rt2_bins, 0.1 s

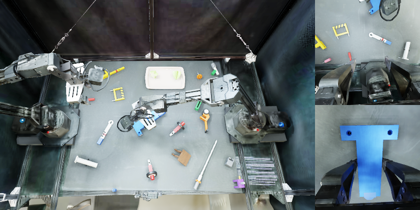R 22 34 22, -1 2 -100, 85 52 0, 44. L 48 252 272, 1 -22 -98, -100 -2 -1, 61. Camera -319 -5 974, 41 -2 -91, -2 -100 2

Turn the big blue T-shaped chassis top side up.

0 128 128 132 128 128 128 255 128 128 128 128 128 128 0
